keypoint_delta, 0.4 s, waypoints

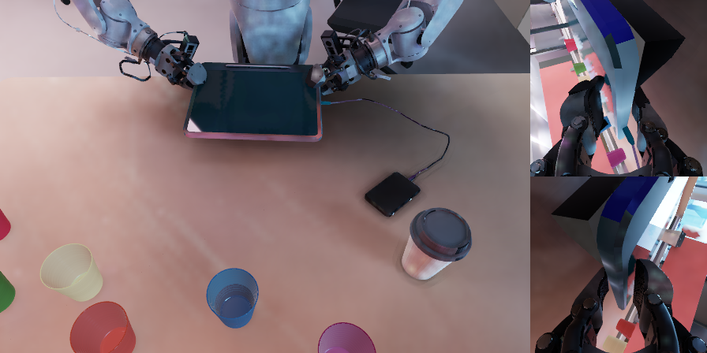R -165 531 739, 80 48 -36, 47 -87 -12, 26. L 115 532 725, -88 43 -21, 43 90 7, 26. Camera 597, 0 77 64, 100 1 0

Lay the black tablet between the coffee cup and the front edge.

R576501496516474501491520507 L576500512490476491513523494
